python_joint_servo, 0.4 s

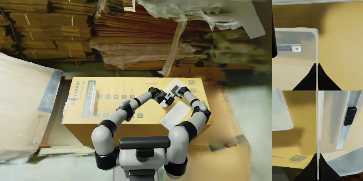R joints -52 40 -64 -56 -52 -13 -39, 568 -350 84, 39 -22 -90, 70 70 14, 2. L joints -45 -22 -57 -38 -45 0 -63, 496 -195 85, 6 -21 -98, -69 70 -20, 2. Camera -155 47 1221, 55 -3 -83, -2 -100 2
right.servo_j([-0.914, 0.695, -1.125, -0.983, -0.914, -0.226, -0.676])
right.gripper.move(0.002)
left.servo_j([-0.779, -0.391, -0.996, -0.668, -0.790, -0.004, -1.093])
left.gripper.move(0.002)

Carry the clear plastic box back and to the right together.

right.servo_j([-0.882, 0.645, -1.078, -0.893, -0.963, -0.250, -0.657])
right.gripper.move(0.000)
left.servo_j([-0.706, -0.505, -0.783, -0.522, -1.054, -0.093, -1.074])
left.gripper.move(0.000)
